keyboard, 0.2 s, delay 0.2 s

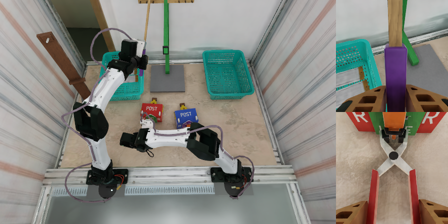R -111 903 366, 2 82 57, 100 -1 -2, 48. L -138 683 702, 23 56 79, 96 0 -27, 16. Camera 950, -1 87 49, 100 1 0

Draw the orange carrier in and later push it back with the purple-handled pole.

R> x1 L> d4 r2 w3 x16
